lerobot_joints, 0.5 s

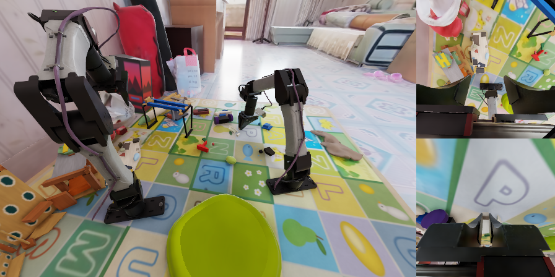R joints 6 125 96 -62 0 84, 406 -234 26, 1 0 -100, -98 -20 -1, 14. L joints 11 85 110 -88 4 9, 270 356 300, 45 2 -89, 3 -100 -1, 87. Camera -300 100 550, 76 -14 -63, -17 -98 0
{"right_j1.pos": 5.7, "right_j2.pos": 124.6, "right_j3.pos": 96.5, "right_j4.pos": -61.7, "right_j5.pos": 0.0, "right_j6.pos": 84.2, "right_grip.pos": 17, "left_j1.pos": 11.4, "left_j2.pos": 85.3, "left_j3.pos": 109.9, "left_j4.pos": -88.1, "left_j5.pos": 4.2, "left_j6.pos": 8.8, "left_grip.pos": 100}

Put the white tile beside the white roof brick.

{"right_j1.pos": 5.7, "right_j2.pos": 126.0, "right_j3.pos": 95.9, "right_j4.pos": -60.8, "right_j5.pos": -0.1, "right_j6.pos": 82.6, "right_grip.pos": 14, "left_j1.pos": 11.4, "left_j2.pos": 85.3, "left_j3.pos": 109.9, "left_j4.pos": -88.1, "left_j5.pos": 4.2, "left_j6.pos": 8.8, "left_grip.pos": 100}
